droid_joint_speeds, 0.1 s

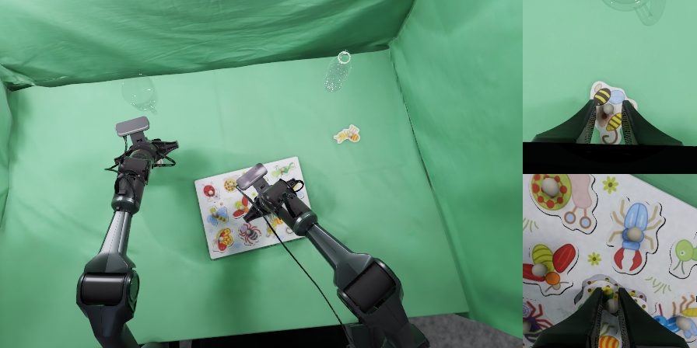R joints 34 126 -92 1 53 1, 372 -34 24, 10 8 -99, 54 -84 -1, 11. L joints -6 130 -99 15 39 -29, 544 269 38, 41 9 -91, 20 -98 -1, 28. Camera 251 -7 1037, 19 -2 -98, -10 -100 0

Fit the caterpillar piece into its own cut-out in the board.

[0.00, 0.02, 0.00, 0.00, -0.02, 0.00, 1.00, 0.00, 0.00, 0.00, 0.00, 0.00, 0.00, 0.72]
